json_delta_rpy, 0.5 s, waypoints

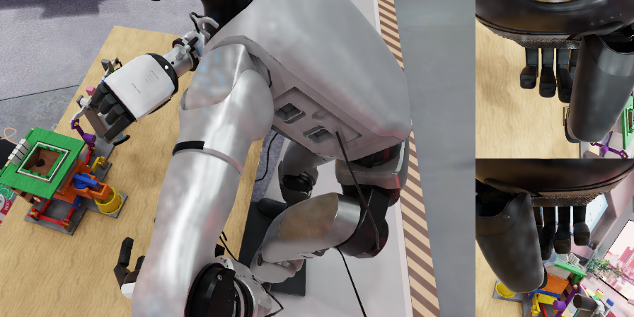R 242 32 322, 53 23 -82, 22 89 39, 22, tips 5 92 209, -10 163 199, -14 79 131, -32 79 122, -51 87 115. L 139 200 279, 56 -83 -7, -71 -52 48, 60, tips -52 -77 189, -71 -190 183, -50 -79 119, -66 -78 108, -83 -83 96. Camera -54 359 879, 8 -48 -87, -99 -17 0

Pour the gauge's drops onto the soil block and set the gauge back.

{"right": {"position": {"x": 33.8, "y": 72.6, "z": 35.9}, "rotation": {"roll": 4.6, "pitch": 12.2, "yaw": -1.1}, "grip": 0.00, "thumb": {"thumb_x": 0.1, "thumb_y": -0.2, "thumb_z": -0.1}, "index": {"index_x": 0.0, "index_y": -0.1, "index_z": 0.0}, "middle": {"middle_x": 0.0, "middle_y": 0.0, "middle_z": -0.1}, "ring": {"ring_x": 0.0, "ring_y": 0.0, "ring_z": -0.1}}, "left": {"position": {"x": 0.1, "y": -0.3, "z": 0.1}, "grip": 0.59, "thumb": {"thumb_x": -0.2, "thumb_y": -0.7, "thumb_z": 0.3}, "index": {"index_x": 0.0, "index_y": 0.8, "index_z": 0.2}, "middle": {"middle_x": 0.1, "middle_y": 0.0, "middle_z": -0.1}}}
